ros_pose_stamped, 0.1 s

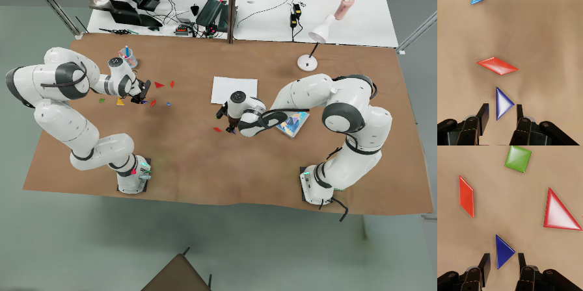R 271 -42 40, -1 0 -100, 84 -54 -1, 38. L 437 552 40, 0 0 -100, -98 20 0, 39. Camera -209 18 1172, 31 2 -95, 6 -100 0
right_pose: {position: {x: 0.2705, y: -0.0421, z: 0.0396}, orientation: {x: -0.877, y: -0.480, z: 0.004, w: 0.003}}
right_gripper: {position: 0.0384}
left_pose: {position: {x: 0.4372, y: 0.5523, z: 0.0401}, orientation: {x: -0.631, y: 0.776, z: 0.000, w: 0.001}}
left_gripper: {position: 0.0392}

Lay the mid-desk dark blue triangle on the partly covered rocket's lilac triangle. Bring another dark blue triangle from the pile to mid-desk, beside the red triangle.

right_pose: {position: {x: 0.2713, y: -0.0427, z: 0.0317}, orientation: {x: -0.875, y: -0.484, z: -0.001, w: -0.001}}
right_gripper: {position: 0.0393}
left_pose: {position: {x: 0.4359, y: 0.5530, z: 0.0321}, orientation: {x: -0.631, y: 0.776, z: 0.000, w: 0.001}}
left_gripper: {position: 0.0390}
